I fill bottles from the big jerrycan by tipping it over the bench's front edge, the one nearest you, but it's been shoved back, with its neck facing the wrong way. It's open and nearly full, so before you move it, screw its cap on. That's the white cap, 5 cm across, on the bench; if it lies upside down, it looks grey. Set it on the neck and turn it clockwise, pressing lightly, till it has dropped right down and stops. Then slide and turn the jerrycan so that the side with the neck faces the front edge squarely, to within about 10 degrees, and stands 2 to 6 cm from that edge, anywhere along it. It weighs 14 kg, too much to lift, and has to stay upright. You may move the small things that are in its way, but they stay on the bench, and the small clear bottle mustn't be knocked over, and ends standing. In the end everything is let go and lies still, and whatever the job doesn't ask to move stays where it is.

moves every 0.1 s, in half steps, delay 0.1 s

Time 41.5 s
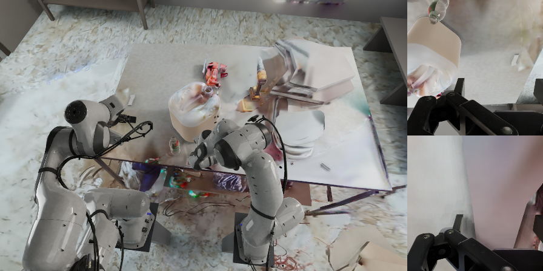C562 R504841385492600502474500403089e537681335 L414715383507587549401501513089e410673232

hold
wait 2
R500498500500500500460
R500498500500500500460
R500498500500500500460
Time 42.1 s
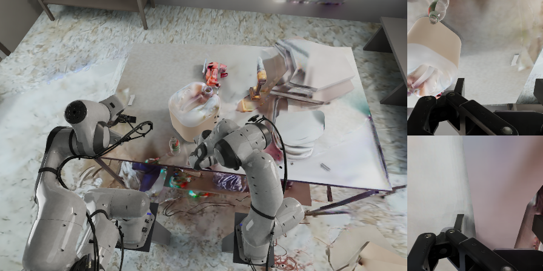C562 R504841385492600502474500403082e537681335 L414715383507587549401501513089e410673232

R500498500500500500460
R500498498500500500460
R501504496500500500460
R500504498500500500460
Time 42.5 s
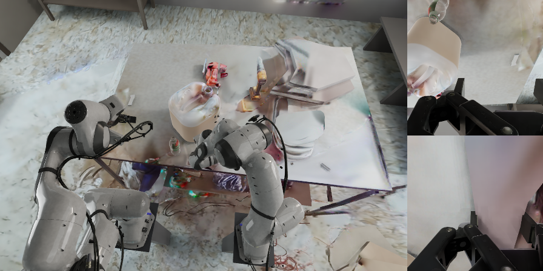C562 R504840385492600502474500403056e538680335 L414715383507587549401501513089e410673232

R500504498500500500460
R500504498500500500460
R500504498
R500504498
R500504498
R500504498
R514480498
R526456496
R556456493
